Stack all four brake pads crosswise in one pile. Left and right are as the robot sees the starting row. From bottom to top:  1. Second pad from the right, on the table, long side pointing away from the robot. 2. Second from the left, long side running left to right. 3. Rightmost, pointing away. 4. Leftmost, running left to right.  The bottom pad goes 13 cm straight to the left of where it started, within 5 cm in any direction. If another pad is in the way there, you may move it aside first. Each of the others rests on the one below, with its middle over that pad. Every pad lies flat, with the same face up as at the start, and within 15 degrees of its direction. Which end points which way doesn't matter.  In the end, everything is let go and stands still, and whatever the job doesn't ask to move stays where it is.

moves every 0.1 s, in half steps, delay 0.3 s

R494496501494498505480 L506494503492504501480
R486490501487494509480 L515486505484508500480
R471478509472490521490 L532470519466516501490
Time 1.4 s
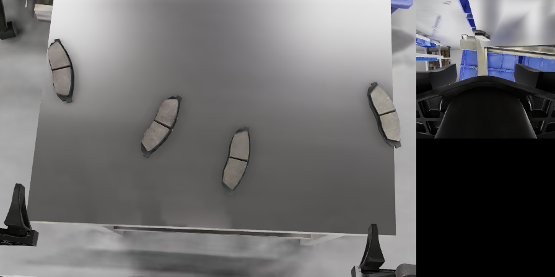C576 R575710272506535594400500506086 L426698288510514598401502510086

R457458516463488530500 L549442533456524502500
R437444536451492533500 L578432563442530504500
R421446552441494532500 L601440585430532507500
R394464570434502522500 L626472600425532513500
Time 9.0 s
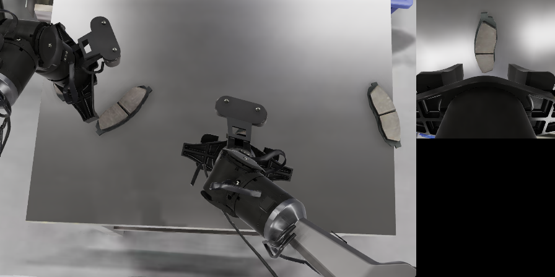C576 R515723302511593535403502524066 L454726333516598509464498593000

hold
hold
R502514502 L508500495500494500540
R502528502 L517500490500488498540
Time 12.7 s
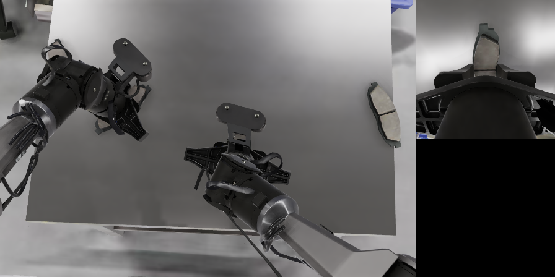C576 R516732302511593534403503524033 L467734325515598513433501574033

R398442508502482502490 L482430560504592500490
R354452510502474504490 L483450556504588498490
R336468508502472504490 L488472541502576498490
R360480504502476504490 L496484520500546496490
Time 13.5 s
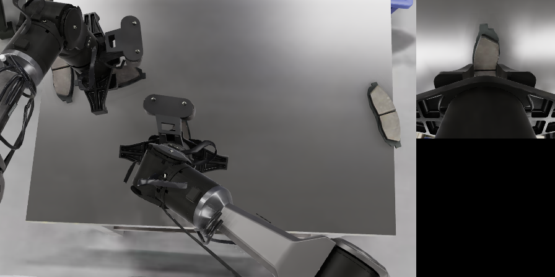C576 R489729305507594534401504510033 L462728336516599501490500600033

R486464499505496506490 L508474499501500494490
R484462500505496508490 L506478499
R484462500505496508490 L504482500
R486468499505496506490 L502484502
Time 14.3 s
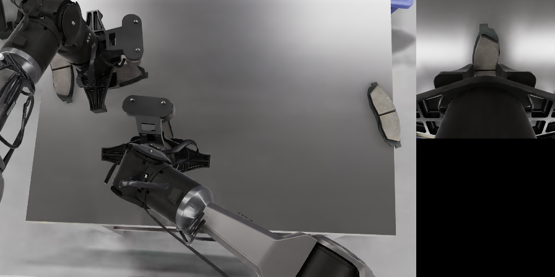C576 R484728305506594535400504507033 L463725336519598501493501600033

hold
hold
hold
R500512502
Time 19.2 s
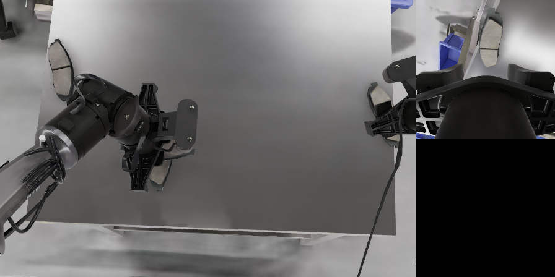C576 R580720323492589544406507468066 L483724304520598497508501600033

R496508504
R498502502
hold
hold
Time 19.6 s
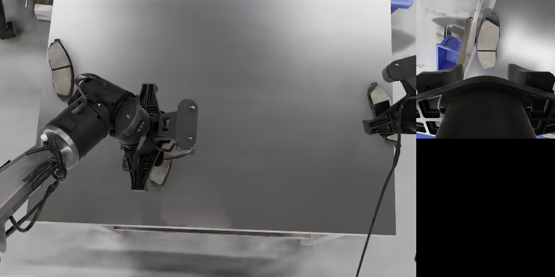C576 R580722323489590543405503469066 L482725304519598497508501600033

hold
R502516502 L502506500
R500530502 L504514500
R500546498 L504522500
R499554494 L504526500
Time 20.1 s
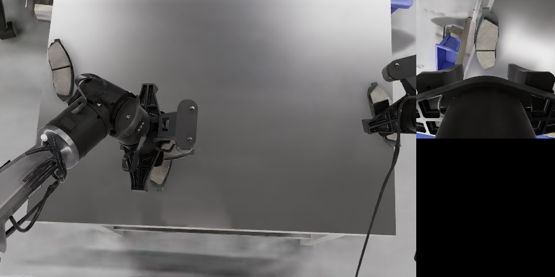C576 R579722323488589544405502470066 L482725304519598497508501600033

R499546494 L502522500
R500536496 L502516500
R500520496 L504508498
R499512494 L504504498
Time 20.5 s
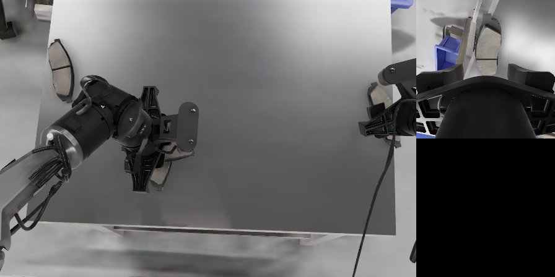C576 R580729324488589544405503470066 L482728304518598497508501600033

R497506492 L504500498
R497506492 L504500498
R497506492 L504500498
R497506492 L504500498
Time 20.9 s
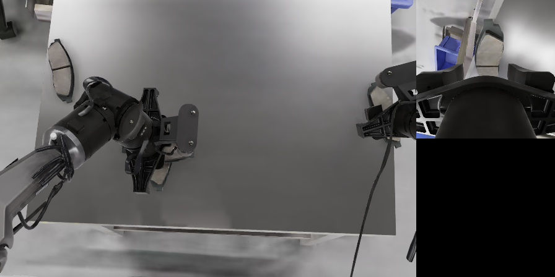C576 R580731324489589545405503470066 L482730304518598498508501600033

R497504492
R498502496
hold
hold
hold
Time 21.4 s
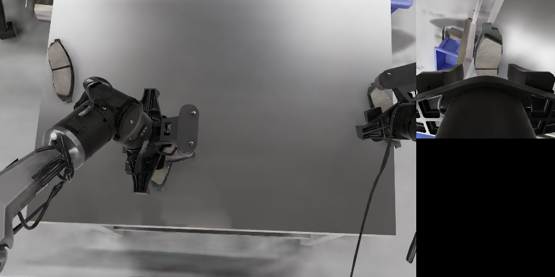C576 R580732323489589544405503470066 L483730304519598497509501600033

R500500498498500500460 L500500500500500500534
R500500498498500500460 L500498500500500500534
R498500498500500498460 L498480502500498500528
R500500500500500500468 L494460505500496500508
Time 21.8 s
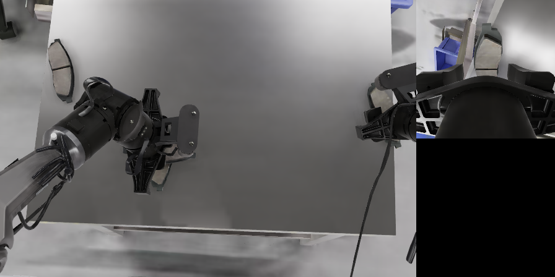C576 R580732323489589544405503470059 L483730304519598497509501600035

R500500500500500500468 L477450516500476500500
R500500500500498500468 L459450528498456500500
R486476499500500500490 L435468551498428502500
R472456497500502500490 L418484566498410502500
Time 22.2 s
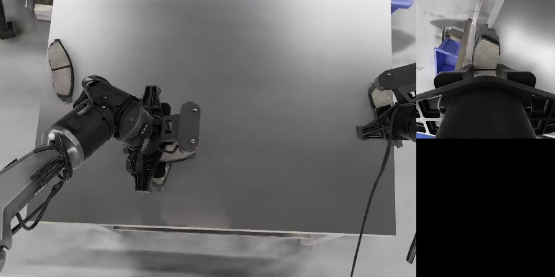C576 R580732323489589544405503470033 L484727305520598498507500600065

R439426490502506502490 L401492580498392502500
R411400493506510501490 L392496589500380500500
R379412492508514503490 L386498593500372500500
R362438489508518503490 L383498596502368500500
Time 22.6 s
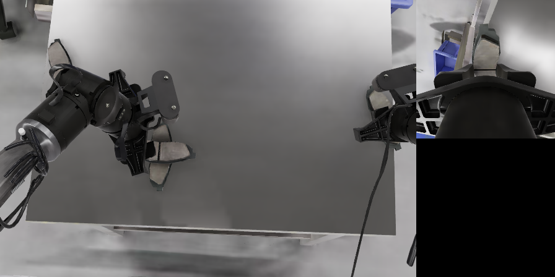C576 R577731321489591541404502470033 L475722312520598504469502595065

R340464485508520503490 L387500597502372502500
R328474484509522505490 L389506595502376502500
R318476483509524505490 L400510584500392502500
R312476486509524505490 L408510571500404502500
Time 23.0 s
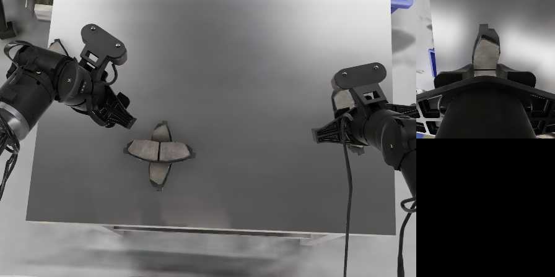C576 R557721317492591541403502476033 L459721326512598515415503552065

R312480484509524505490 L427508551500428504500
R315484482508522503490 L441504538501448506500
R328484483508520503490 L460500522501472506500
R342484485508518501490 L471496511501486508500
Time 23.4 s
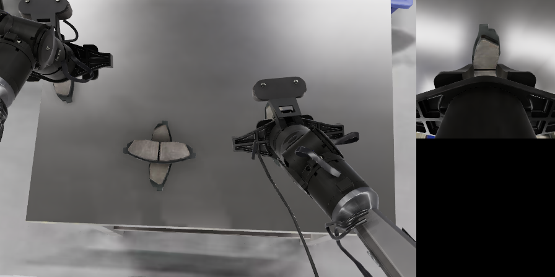C576 R528720311498591541401503489033 L445723340503598519400504494065

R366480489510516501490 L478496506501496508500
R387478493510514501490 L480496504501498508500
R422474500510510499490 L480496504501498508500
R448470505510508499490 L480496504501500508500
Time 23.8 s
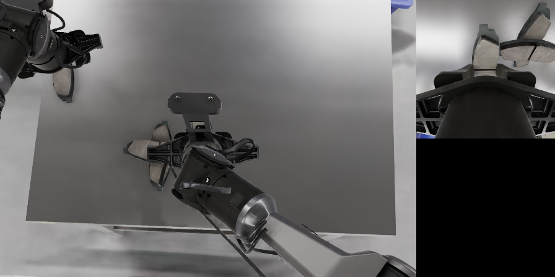C576 R498722306502591541400502500033 L441724343500598519403504477065

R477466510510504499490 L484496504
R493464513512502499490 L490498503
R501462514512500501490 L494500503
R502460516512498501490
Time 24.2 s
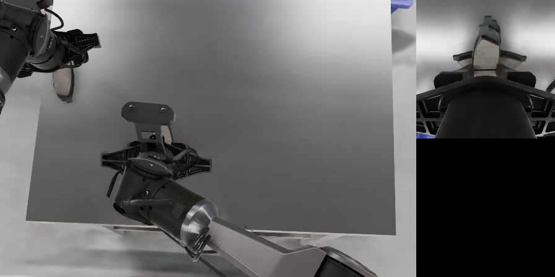C576 R484724304505591541400503506033 L440724343497598519403502477065

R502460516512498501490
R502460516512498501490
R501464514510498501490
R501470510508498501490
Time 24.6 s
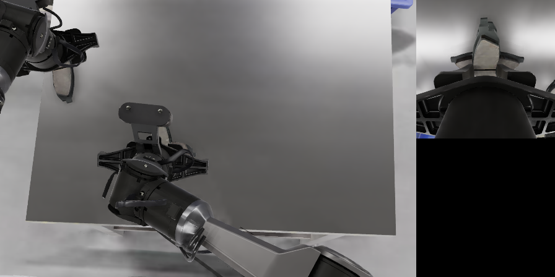C576 R483724304506591541400503507033 L439724343496598519403501477065

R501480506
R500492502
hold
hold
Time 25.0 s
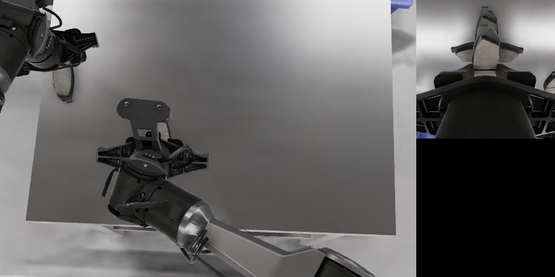C576 R484721305505589545400503506033 L439723343496598519403501477065

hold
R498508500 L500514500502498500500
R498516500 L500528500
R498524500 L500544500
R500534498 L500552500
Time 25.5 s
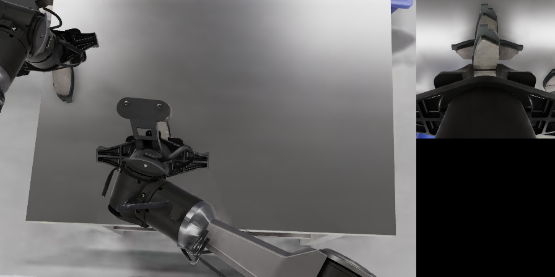C576 R484720305505589545400503506033 L439724343496598519403501477065

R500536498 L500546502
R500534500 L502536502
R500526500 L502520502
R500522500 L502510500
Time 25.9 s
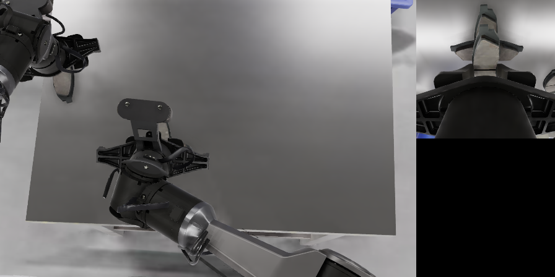C576 R484721306505589546400502506033 L439730343496598519403500476065

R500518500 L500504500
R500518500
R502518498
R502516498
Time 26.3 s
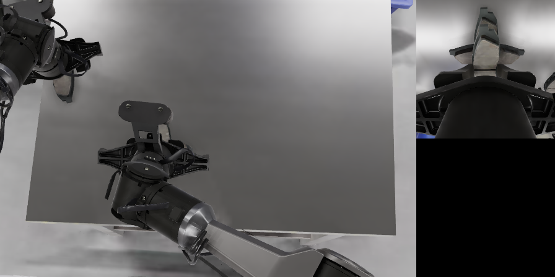C576 R483723306505589546400502506033 L439733343496598519403501476065

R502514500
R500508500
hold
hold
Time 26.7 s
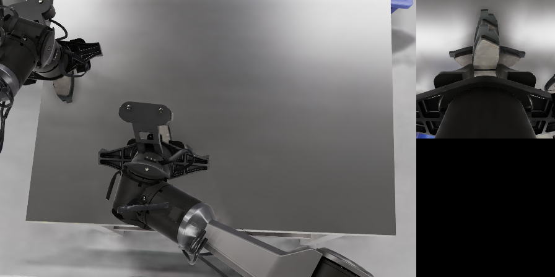C576 R484724305505589546400502506033 L439733343496598519403501476065

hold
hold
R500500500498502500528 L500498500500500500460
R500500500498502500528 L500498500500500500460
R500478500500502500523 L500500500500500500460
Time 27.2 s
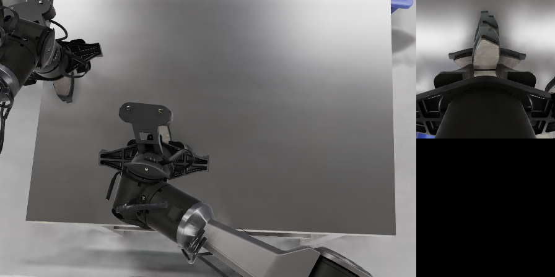C576 R484725305505589545400503506033 L439733343496598520403501476065

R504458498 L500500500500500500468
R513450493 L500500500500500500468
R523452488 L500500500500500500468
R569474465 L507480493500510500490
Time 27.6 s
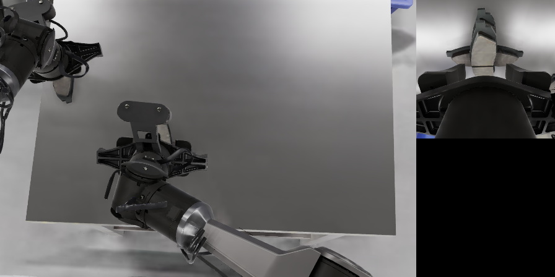C576 R483723306504589546400501506060 L439733343496598520403501476033

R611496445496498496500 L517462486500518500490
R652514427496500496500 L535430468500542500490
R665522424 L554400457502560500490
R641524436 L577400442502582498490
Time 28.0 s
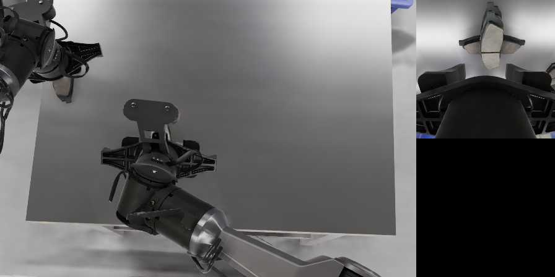C576 R489715302504588546400501506060 L439733343496598519402500478033

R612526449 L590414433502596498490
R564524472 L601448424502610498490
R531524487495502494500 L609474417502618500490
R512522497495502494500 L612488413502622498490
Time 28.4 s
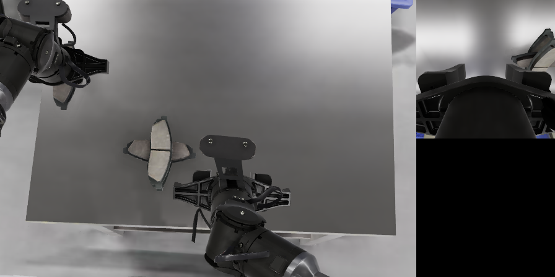C576 R514715290504588547400501506060 L446721336502598519401499511033

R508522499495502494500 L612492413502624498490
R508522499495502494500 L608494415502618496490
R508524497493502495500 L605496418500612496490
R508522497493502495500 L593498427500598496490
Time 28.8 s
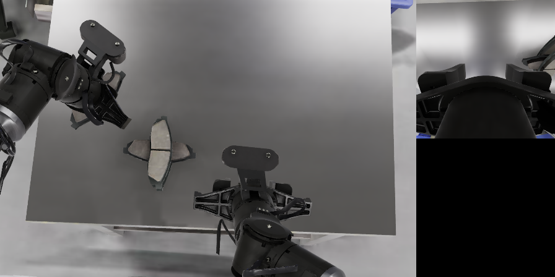C576 R519715288503588547400500505060 L461717322512598513429499570033

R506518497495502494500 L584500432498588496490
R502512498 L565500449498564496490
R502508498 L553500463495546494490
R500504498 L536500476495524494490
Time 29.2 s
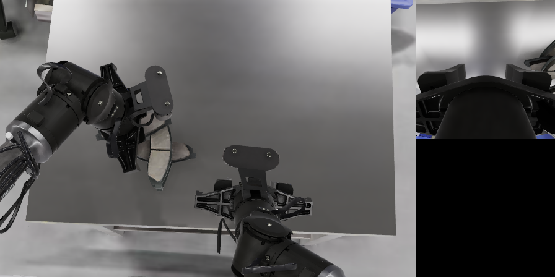C576 R519716288504588547400501506060 L475717310517598505483498598033

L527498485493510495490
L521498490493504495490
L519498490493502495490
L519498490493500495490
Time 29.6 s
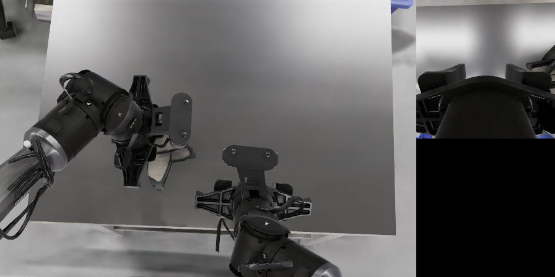C576 R520718288505589546400503506060 L480718305517599501508498600033

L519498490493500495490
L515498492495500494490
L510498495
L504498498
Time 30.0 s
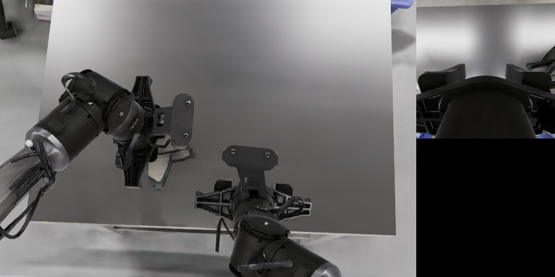C576 R520718288505589546400503506060 L481718305518598500508499600033

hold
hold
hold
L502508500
